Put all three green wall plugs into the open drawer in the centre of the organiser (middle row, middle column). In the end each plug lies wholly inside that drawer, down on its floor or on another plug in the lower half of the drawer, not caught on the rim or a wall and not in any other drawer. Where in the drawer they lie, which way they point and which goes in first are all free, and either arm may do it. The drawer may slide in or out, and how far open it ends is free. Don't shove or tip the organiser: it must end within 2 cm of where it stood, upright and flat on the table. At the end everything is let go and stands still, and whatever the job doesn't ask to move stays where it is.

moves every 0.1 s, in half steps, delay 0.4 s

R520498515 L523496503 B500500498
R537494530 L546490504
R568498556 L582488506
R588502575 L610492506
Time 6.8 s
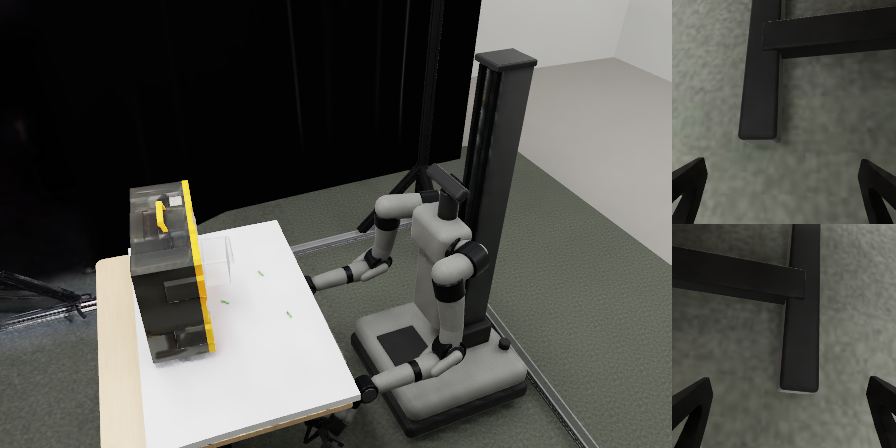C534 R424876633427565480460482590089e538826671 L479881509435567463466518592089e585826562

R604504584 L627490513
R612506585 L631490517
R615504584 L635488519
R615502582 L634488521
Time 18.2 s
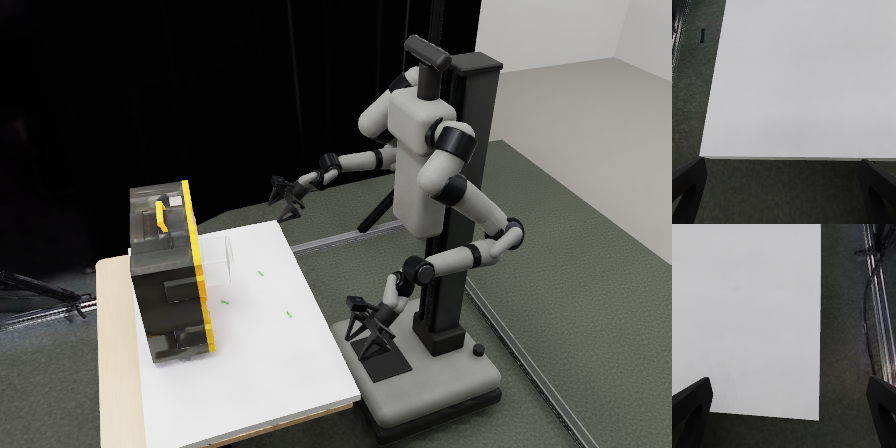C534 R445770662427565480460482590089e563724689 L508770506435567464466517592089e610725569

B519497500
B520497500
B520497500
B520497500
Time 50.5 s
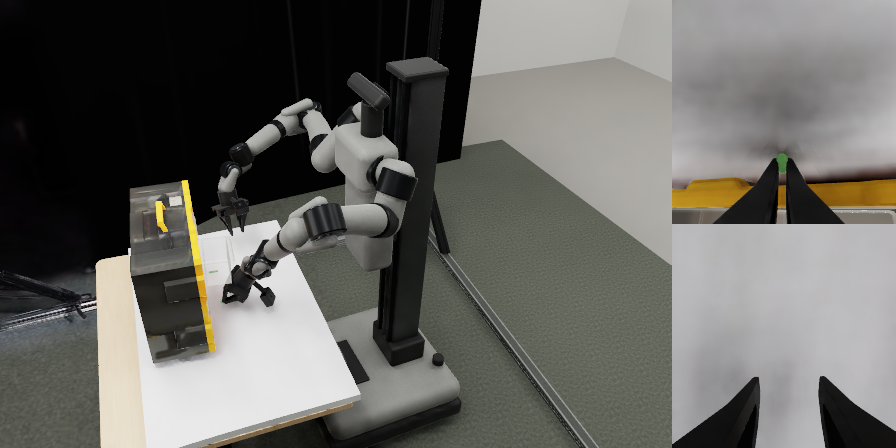C534 R421768630519594472415501447034e477699705 L418783567442581507488499401004e492681518

L503504499
L502504501
L502504501
L502504501
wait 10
L518490499500498500497
L538478498499496502497
L549468501501486507497
L547462502501476513497
L539460505500476511497
L529456508500480506497
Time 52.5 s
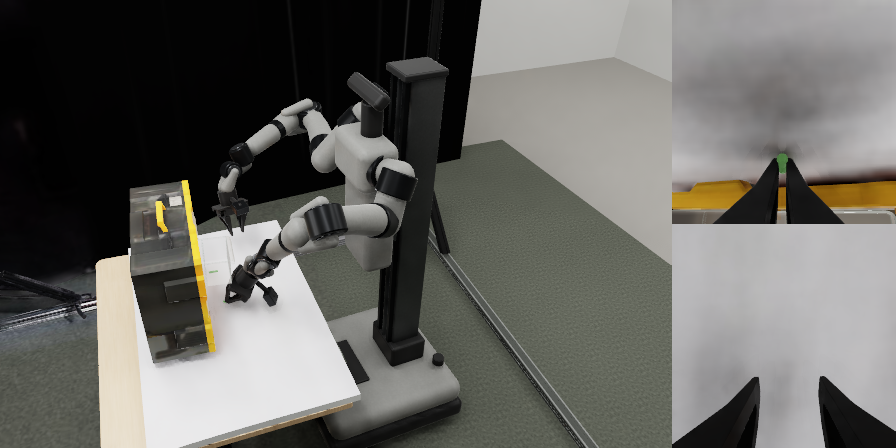C534 R421768630519594472415501447034e477700705 L422782567443582506488499401004e494680517

L516440504503482499497e518464494
L514428503503484493497e530462491
L504402502501486487497
L509396499502488479497
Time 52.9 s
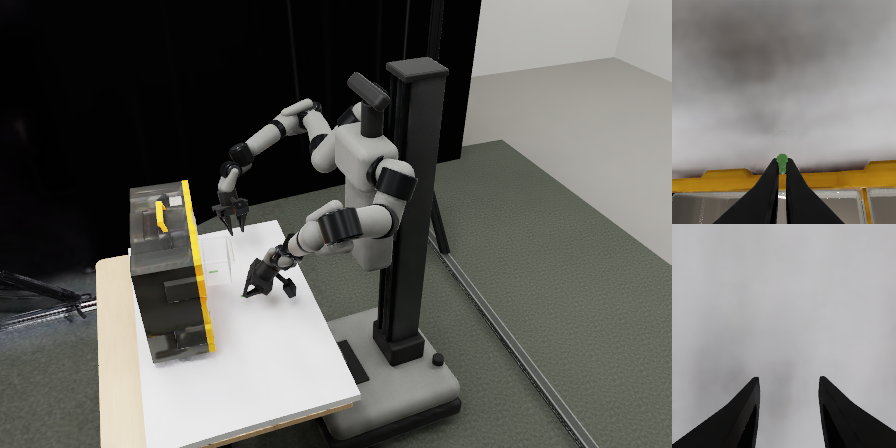C534 R421768630519594472415501447034e477700705 L434777568440580498502498400004e501679512

L502394496502490479497
L492396494501490481497e514422519
L480398496503492482497e506432522
L476404496501492481497
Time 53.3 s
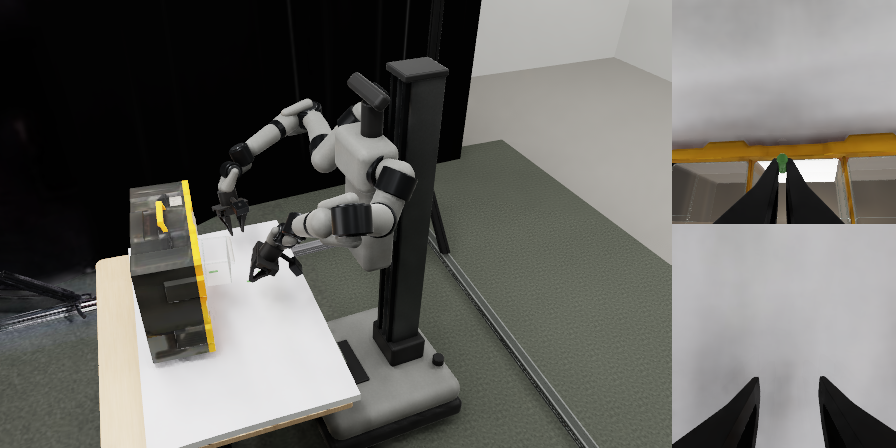C534 R421768630519594472415501447034e477700705 L439763570449586494513500401004e507672510

L467416495503492482497
L467426497503494482497
L458436496504494484497e476480522
L453444494502494484497e470488525
